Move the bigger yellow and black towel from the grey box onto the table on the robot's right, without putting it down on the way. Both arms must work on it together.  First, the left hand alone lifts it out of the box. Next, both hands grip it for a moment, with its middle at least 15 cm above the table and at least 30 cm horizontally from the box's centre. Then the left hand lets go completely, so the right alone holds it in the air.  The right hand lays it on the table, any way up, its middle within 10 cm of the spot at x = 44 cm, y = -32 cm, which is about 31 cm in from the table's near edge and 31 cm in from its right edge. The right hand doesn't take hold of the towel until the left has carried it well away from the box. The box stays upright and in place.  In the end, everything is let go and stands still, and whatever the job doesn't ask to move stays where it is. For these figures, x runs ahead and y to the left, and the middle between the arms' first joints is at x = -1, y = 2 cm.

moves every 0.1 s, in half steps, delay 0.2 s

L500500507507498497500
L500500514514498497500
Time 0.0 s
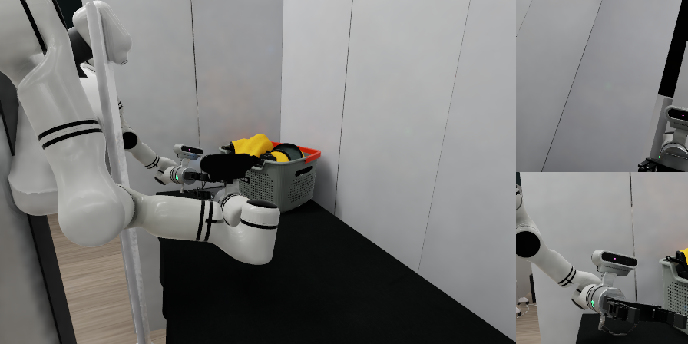C517 R471568424466516593594506533062e449542337 L471567442564481425424471442062e393544478

L500500533530494493489
L499500547544490490489
L498502563555488487493
L499504570562488484500
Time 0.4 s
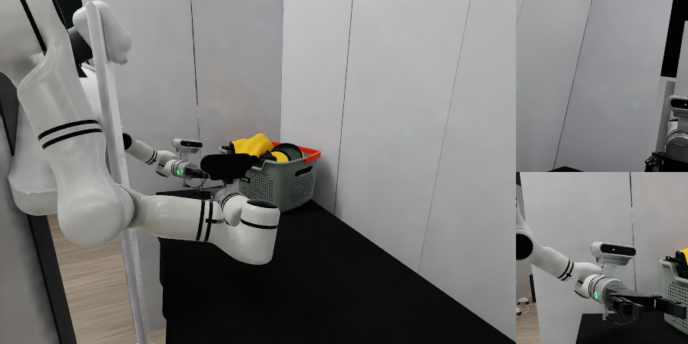C517 R471568424466516593594506533062e449542337 L471566448565492425425487436053e388544477

L499502577564486484500
L497500576564486484500e442488513
L499500577564486484500e445486513
L499500577564486484500
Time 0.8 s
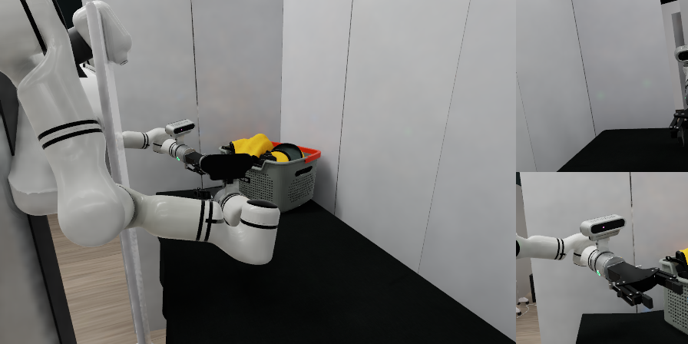C517 R471568424466516593594506533062e449542337 L471565462572516433431527432052e378544478

L499502577565486487500
L499500577563486486500
L499498577564486484500
L499498577564486484500
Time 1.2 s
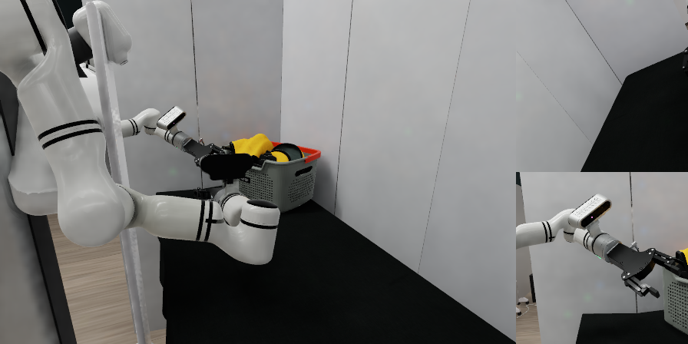C517 R471568424466516593594506533062e449542337 L471565479582536455444567452052e369542476

L500496575562486484500
L500496575562484484500e469498466
L500496575563486483500e470498462
L497496576562486484500
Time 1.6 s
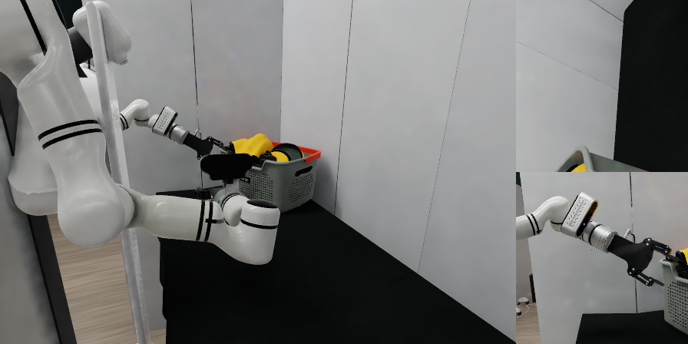C517 R471568424466516593594506533062e449542337 L472563492589540478456588480052e364543471

L498494574562484484500
L500492571560484483500
L501496567553486484500e488498466
L499496561545488485500e486496482
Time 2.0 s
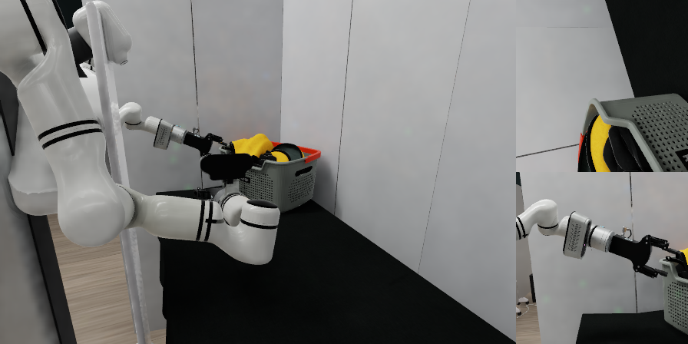C517 R471568424466516593594506533062e449542337 L472562507594533504467592521052e362543463

L496498545531490491500
L497496527518494495500
L501498510507498497500e491496504
L500498507e487494509
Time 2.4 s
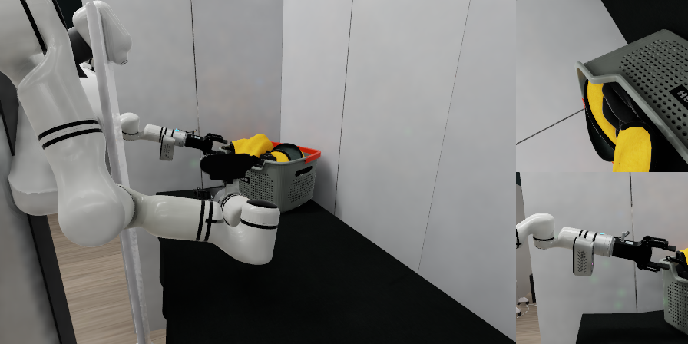C517 R471568424466516593594506533062e449542337 L472561516596523517472586542052e361543459

hold
L498502503
hold
hold
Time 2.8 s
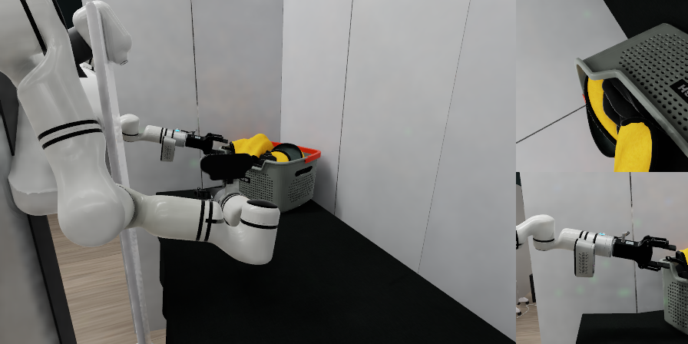C517 R471568424466516593594506533062e449542337 L472561517596523517472586542052e360543459

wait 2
L505502503
L511504505
L529506506
L541508507e503498537
L548508506e503496544
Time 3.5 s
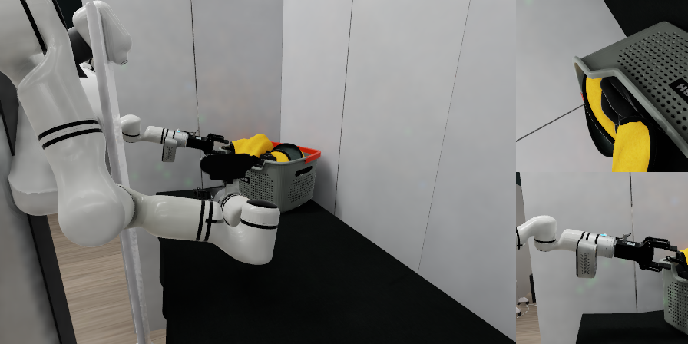C517 R471568424466516593594506533062e449542337 L476563518596523518472586542052e361543462

L544508513503498499500
L534504510
L525502502e503496525
L512500500500502500460e494494520
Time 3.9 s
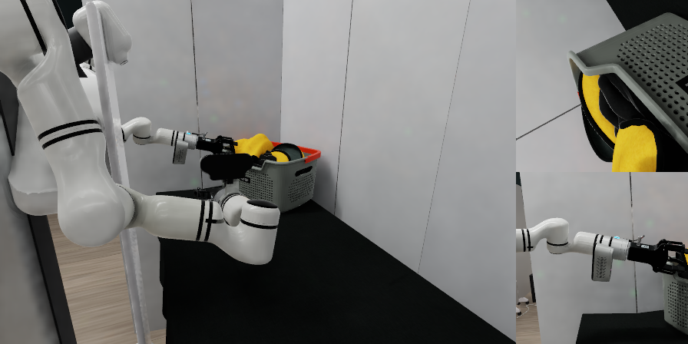C517 R471568424466516593594506533062e449542337 L483564520596522518472586543052e363543467

L502498504500500500460
L499498502500500500461
L501500498500500500479
L502500497500500500491
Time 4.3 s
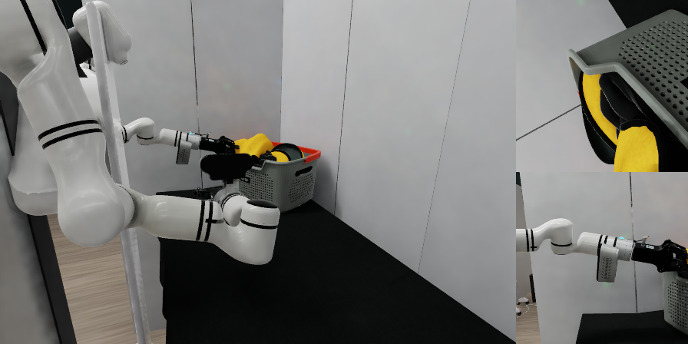C517 R471568424466516593594506533062e449542337 L484565520596523518472586543010e363543469

L502500497500500500491
L501498498500502500492
hold
hold
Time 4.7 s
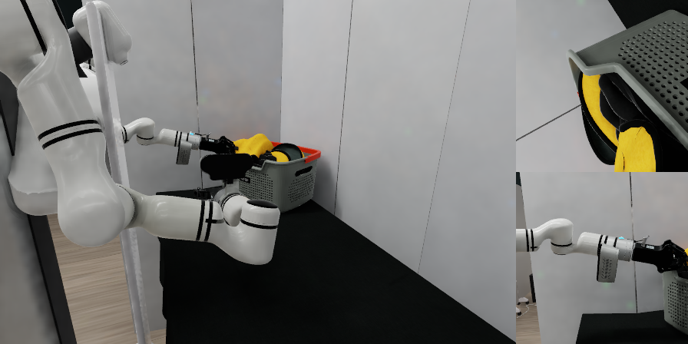C517 R471568424466516593594506533062e449542337 L484565520596523518472586543009e363543469

hold
hold
L504492500
L506484502499500497492
L514462504498504496492
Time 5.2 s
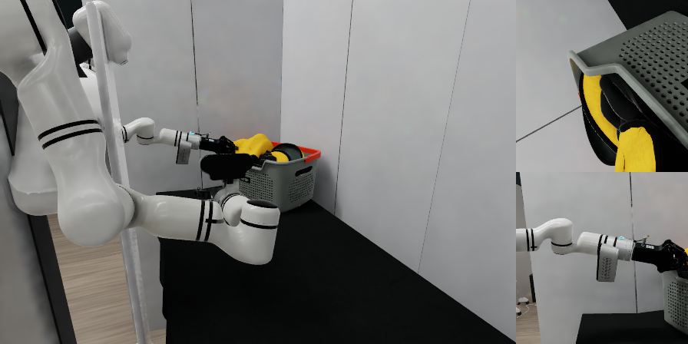C517 R471568424466516593594506533062e449542337 L484564520596523518472586542009e363542471

L520446506496506495492e494482548
R503498499499500497500 L528420508499508494492
R507494497499502494500e501496479 L531410508497508493492
R517488492497504486500e498494470 L537398502497510493492
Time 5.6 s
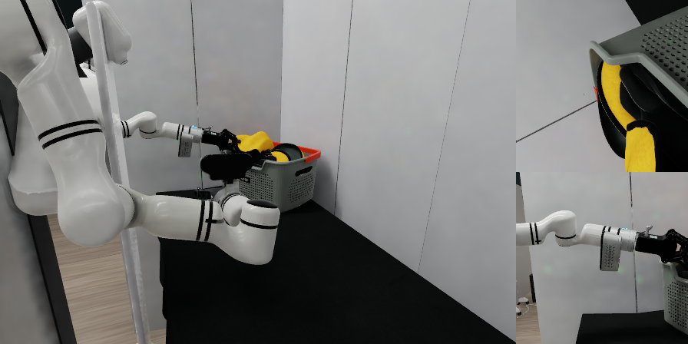C517 R471568424466516593594505533062e449542336 L488554521597521514476589539009e364540478

R526482488497506479500 L538396493493512496492
R536474485495508471500 L539390482492514495492
R543470480494510465500 L541390476490514496492
R550466477494512461500 L541404457487514499492
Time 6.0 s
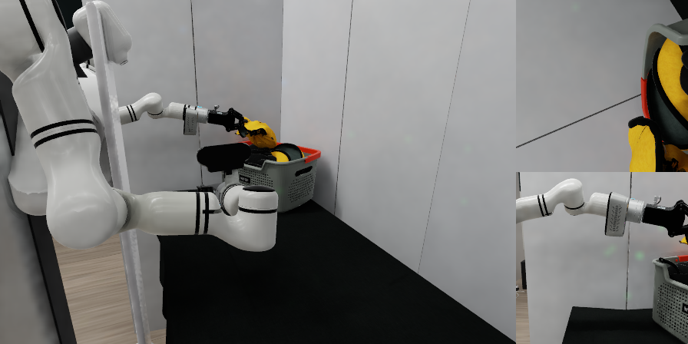C517 R475564423472523593595492530062e448542331 L495533520598517505482592534009e367533492

R550464477494512461500 L540416445487514499492
R552464478492512460500e495488466 L535444425486512500492e544490523
R552464478492512460500e497488467 L534458413483512501492e547502511
R550464477492512460500 L534480394481512504492
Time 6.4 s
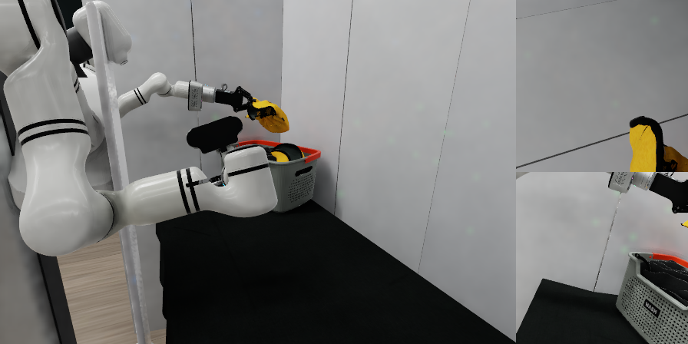C517 R487555418490533594590463523062e446540325 L503516507598517493485597521009e375528501

R550462477492512460500 L532492385481510504492
R552462478492512460500 L530502382483510504492
R552462478493512458500 L529506383483510504492
R550462477493512458500 L527514382482508505492
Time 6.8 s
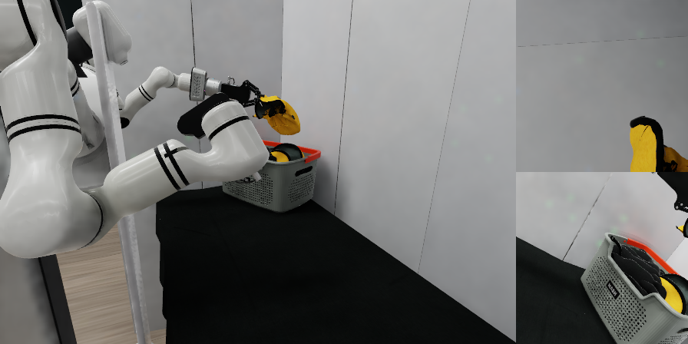C517 R495548415506538592579442519062e446539322 L509515487597519485483598510009e384531499

R550462477492512460500 L525518381482508505492e560546431
R552462478492512460500 L522526382483506504492e550546420
R552460478493512458500 L521532381483506504492
R549462479494512461500 L518534381485506505492
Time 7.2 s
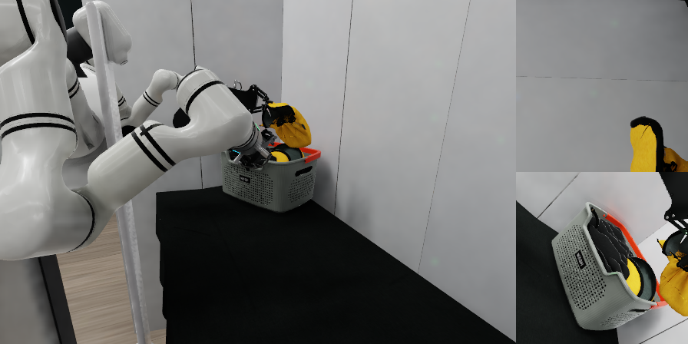C517 R505540410524538589560422516062e445538320 L514520464595521478478598499009e395538488

R547462478495510464500 L519532384484504507492
R539466482496508469500 L519534384484504507492e523518434
R532472487495508473500 L518532389485504505492e516510444
R520482491497506482500 L516524411489504503492
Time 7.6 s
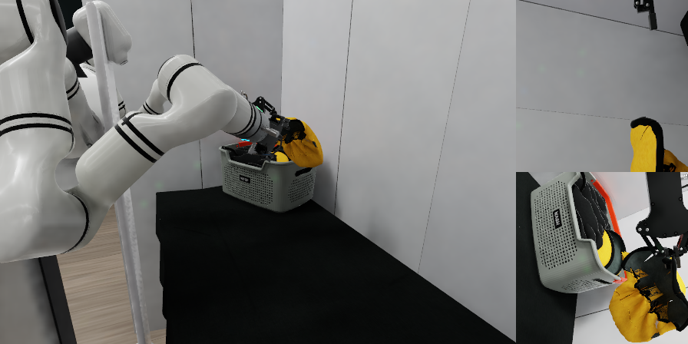C517 R515532406540533586539409517062e444538319 L518529440593523472473596489009e401544473

R513488494499504490500 L514518426489504503492
R507496497 L509510451492502502492
R503498499 L504504467e510496506
L502498485e507496511
